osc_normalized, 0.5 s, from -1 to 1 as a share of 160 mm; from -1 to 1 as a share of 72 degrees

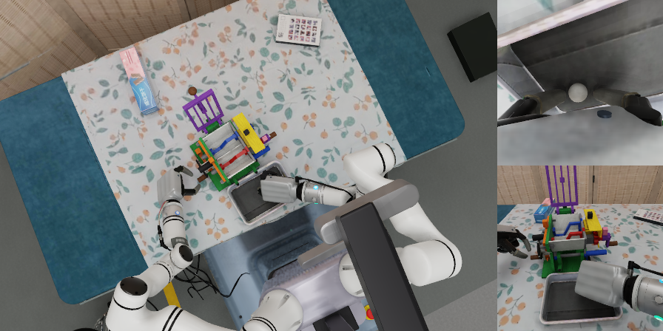R 307 -35 14, 34 -9 -93, 26 97 0, 30, tips -11 71 130, -10 124 137, -17 87 81, -34 86 77, -53 91 74. L 416 181 55, -11 -67 -74, 96 12 -25, 34, tips -5 67 135, -4 124 142, 7 85 85, 25 87 81, 44 93 78. Camera 255 77 1385, 10 -5 -99, -44 -90 0

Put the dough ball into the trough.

[0.004, -0.002, -0.004, 0.000, 0.004, -0.003, 1.00, 0.000, 0.031, -0.009, 0.002, -0.033, -0.012, 0.000, 0.000, 0.000, 0.000, 0.000, 0.000, 0.000, 0.000, 0.000, 0.000, 0.000, 0.000, 0.000, 0.000, 0.000, 0.35, 0.000, 0.000, 0.000, 0.000, 0.000, 0.000, 0.000, 0.000, 0.000, 0.000, 0.000, 0.000, 0.000, 0.000, 0.000]
